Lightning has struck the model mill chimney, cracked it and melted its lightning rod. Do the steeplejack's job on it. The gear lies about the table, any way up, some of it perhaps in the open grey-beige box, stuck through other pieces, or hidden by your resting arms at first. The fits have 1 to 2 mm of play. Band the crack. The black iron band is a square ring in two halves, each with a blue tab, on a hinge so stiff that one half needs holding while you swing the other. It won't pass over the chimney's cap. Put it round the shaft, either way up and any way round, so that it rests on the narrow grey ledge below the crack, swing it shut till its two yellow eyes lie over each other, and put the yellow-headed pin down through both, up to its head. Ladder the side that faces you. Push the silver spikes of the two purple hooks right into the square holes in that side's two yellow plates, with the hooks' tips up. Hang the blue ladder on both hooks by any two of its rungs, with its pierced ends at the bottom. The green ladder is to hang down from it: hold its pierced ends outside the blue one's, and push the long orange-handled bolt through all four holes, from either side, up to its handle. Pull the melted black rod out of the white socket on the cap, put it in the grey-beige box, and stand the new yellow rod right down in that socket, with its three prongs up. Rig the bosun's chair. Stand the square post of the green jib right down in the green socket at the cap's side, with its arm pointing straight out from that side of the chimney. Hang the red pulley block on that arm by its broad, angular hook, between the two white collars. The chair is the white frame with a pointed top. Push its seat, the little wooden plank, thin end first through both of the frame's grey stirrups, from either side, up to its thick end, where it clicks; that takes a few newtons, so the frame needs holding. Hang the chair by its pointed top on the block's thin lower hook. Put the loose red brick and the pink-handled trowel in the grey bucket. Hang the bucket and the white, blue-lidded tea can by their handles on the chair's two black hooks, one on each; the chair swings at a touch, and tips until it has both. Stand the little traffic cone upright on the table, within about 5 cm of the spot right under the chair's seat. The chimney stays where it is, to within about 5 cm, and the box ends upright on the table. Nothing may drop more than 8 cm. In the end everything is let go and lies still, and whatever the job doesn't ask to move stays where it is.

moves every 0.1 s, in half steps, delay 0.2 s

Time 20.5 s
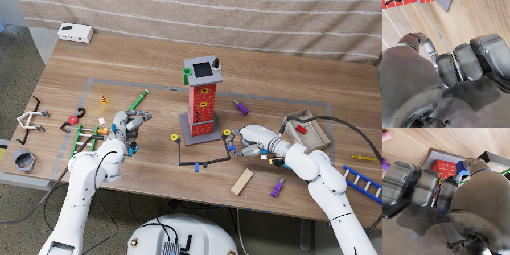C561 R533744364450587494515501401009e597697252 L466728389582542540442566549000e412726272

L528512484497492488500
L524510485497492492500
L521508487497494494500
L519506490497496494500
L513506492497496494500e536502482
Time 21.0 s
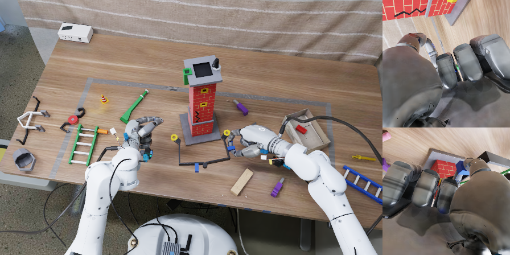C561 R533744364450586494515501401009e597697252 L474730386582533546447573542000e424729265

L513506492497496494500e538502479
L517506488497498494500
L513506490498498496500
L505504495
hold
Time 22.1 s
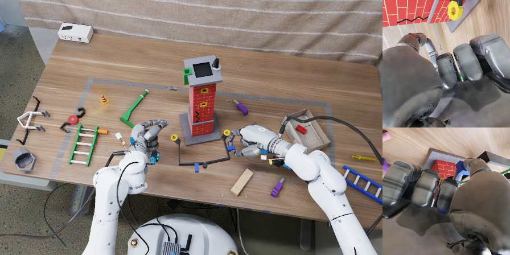C561 R533744364450586494515501401009e597697252 L478731384582530549449577539000e432729261

hold
hold
R493498529498502502494
R485498558495502505494
R490494550
R493490557
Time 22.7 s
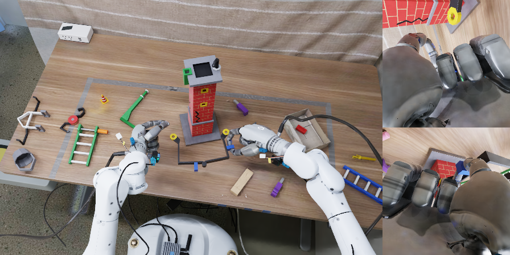C561 R531745368449586491515499401009e595698256 L479731384582530548449577539000e432729261

R492496567
R491494558
R491488559
R492494569
R491494558
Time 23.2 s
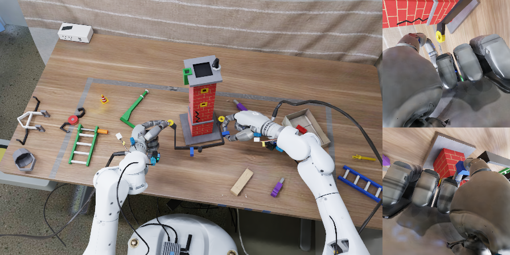C561 R529745380448585492514499401009e589701267 L479731384582530548449577539000e432729261

R489492558
R491496559
R491494558
R492492549
R493494539
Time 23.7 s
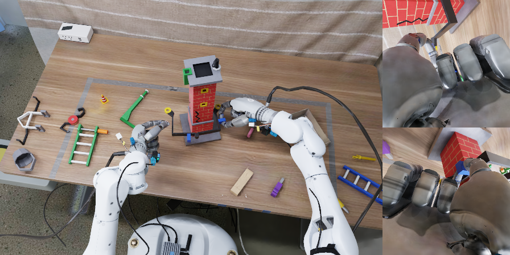C561 R526745393448585492514499401009e582700281 L479731384582530548449577539000e432729261

R492494531
R493494525
R494496521
R494498517
R492498513
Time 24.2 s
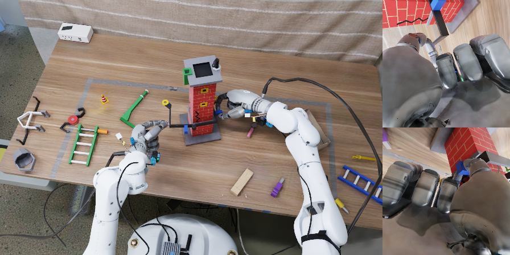C561 R524745401448585492514499401009e577698289 L479731384582530548449577539000e432729261

R489498511
R489498511
R495498509
R498496504
R498496502
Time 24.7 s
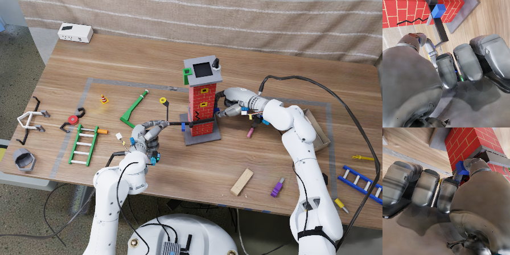C561 R522745403448585492514499401009e575697291 L479731384582530548449577539000e432729261

R498496502
R498496502
R498496502
R498496502
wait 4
L506522499
R500500500498498502494 L510546497
L515564492
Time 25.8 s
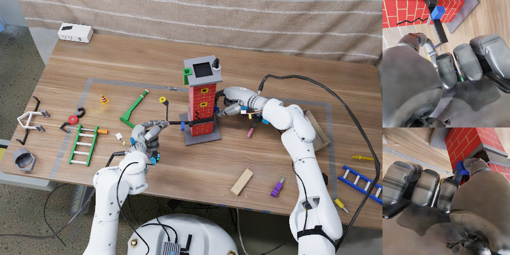C561 R522745404448585492514499401009e575697292 L479731384582530549449577539000e432729261

L517566492500500500500
L515554504500506500500e485502490
L510546513498514500500e473500513
L500522534500524500500
L490506550500532502500
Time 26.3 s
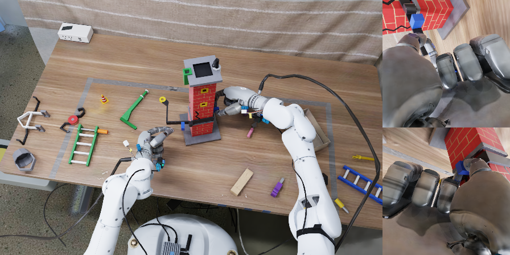C561 R522745404448585491515499401009e574696293 L483745385585529544452577541000e425729260

L491496558502534502500
L497492559502534502500
L509492555502534502500
L518492552502534502500
L528492545502536502500
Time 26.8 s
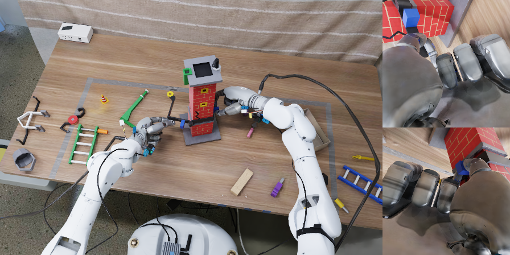C561 R521745404448585491515499401009e574696293 L484747395594529519466578553000e411725276

L529494539502534502500
L519494526502522502500
L516496518502516502500
L520496514502516500500
L515496510502512500500
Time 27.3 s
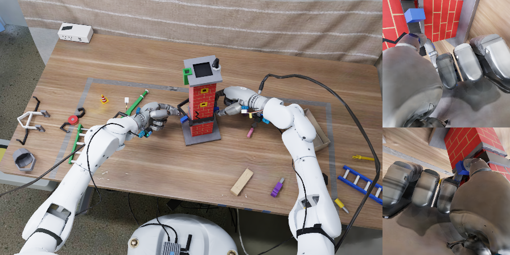C561 R521745404448585491515499401009e574696293 L490746403595529492481577561000e404714294

L513496508502510502500
L515498508502510502500
L515498508502508500500
L513496507500508500500
L515496506500510500500
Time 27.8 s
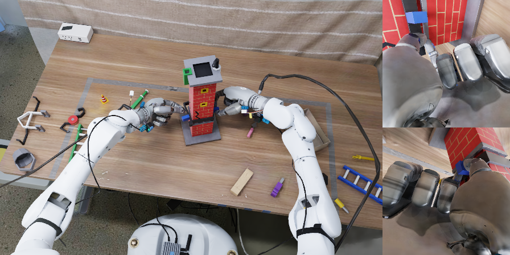C561 R521745404448585491515499401009e574696293 L494746405594530483487577563000e404710300

L515496508502510500500
L511496507502506500500
L504496503
L504496500
L504496500
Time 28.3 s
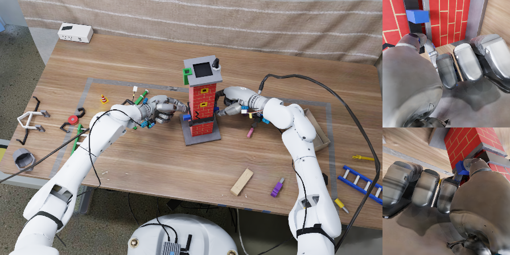C561 R521745404448585491515499401009e574696293 L496746406593530478490577563000e404707304

L504496500
L504496500
L504496500
L504496500
L502498500
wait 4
R498508500 L477490493500502502500
R498516500 L452480486500502504500
R498512500500500500518 L445486499502506520500
R498504500500500500518 L451498512502510536500
R515474504500500500511 L469490526505514540500
R535448508 L476488533505514540500
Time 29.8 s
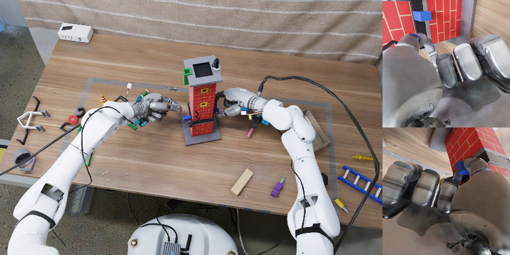C561 R521747403448585491515499401015e574696293 L490743404589538474487575565000e400704305

R552436496499508494500 L478494537504510536500
R556442479496514486500 L480494537504508532500
R546460464496514486500 L483498530501508528500
R545474456496514486500 L485498528501508526500
R551480452494514483500 L483498530503506526500
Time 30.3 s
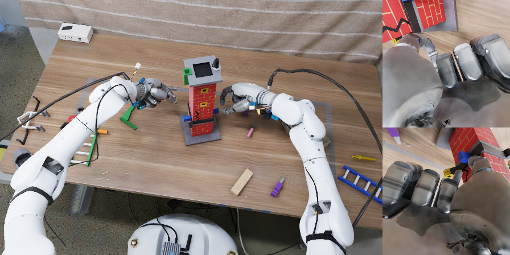C561 R529736401452587491510495401022e581695287 L486740411570563466475566570000e403689318

R556480449492516481500 L483498530503506526500
R540482465496512486500 L487498522502504518500
R542486465497510488500 L485498522502504518500
R553490457494512485500 L481500524503504522500
R565488454494516483500 L483496528503506526500
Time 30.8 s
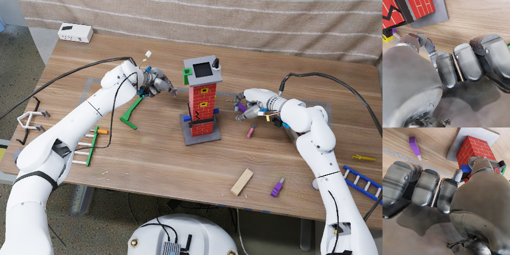C561 R539731390463592491498489401022e591694275 L485738417555575463468559574000e410679326

R547490468497512488500 L485496522502504518500
R547494468497510488500e528474468 L487500512501500508500
R558496461494512485500e532466464 L485506506
R567494456494514483500 L488506503
R547494468497510488500 L488504503
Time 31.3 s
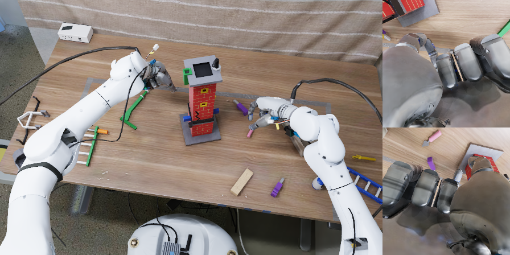C561 R553729379474596489485485402022e598689265 L484737420543582462465554577000e415672329

R547498468495510489500 L488504503
R558500461494512487500 L490504503
R567500458494514485500 L492504503
R549500470497510488500 L496502500
R547502470495510489500
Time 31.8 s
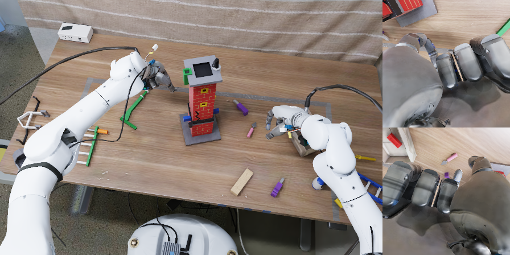C561 R564729371483598487475483405022e603683257 L483738421543582462464554576000e415672329

R558504463494512487500e506490469
R567506458494514483500e506492465
R545506468495510489500
R545508468495510491505
R558508467496512486505
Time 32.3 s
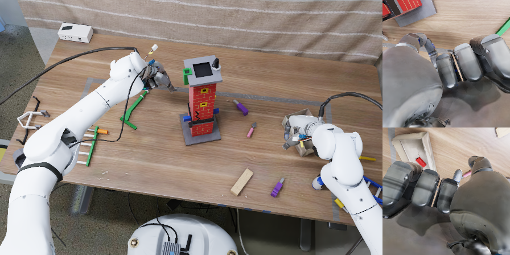C561 R577730362493598483464481409022e606679250 L483738421543582462464554576000e415673329

R568512462494514483500e500502470
R547510470495510489500e495518478
R539514469495510493500
R554514465496512486500
R562518460494514485500
